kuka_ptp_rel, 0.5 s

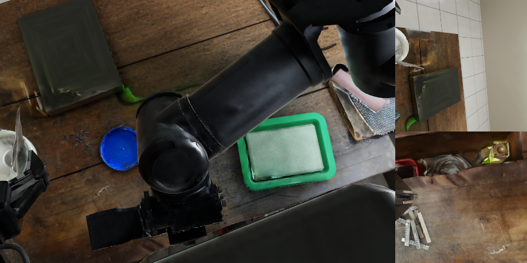R joints 111 -172 -74 -102 -117 68 -52, 203 22 59, 1 0 -100, 99 -13 1, 5. L joints 23 13 13 -161 31 82 10, 354 237 224, 81 -9 -58, -13 -99 -3, 107. Camera 147 20 853, 23 -9 -97, -35 -94 0

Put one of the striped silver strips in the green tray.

R: PTP_REL {A1 3.56, A2 28.60, A3 -2.15, A4 -14.63, A5 -10.90, A6 -20.88, A7 -13.11}
R: GRIP(0.0)
